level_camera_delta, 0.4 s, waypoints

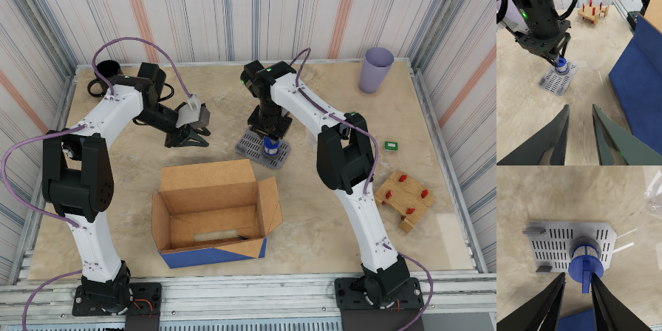R 49 868 580, -1 100 1, 88 1 -47, 33. L -114 780 523, 76 64 -5, -7 0 -100, 29. Camera 936, -1 87 50, 100 1 0

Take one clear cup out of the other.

R520450500499501497501 L500501500501500500501
